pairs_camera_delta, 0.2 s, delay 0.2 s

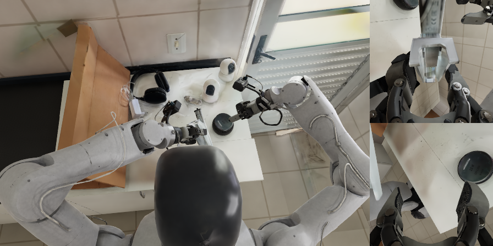R 192 -29 1006, -72 33 62, 48 -42 77, 85. L 52 39 929, 69 -1 72, 68 -31 -66, 41. Camera 1107, -2 -44 -90

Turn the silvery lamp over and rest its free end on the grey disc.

R: position x=+15 y=+9 z=-71 rotation rx=-5.4 ry=-15.2 rz=+6.8 grip=-8 | L: position x=+31 y=-19 z=-41 rotation rx=+11.4 ry=+12.7 rz=-2.8 grip=-41
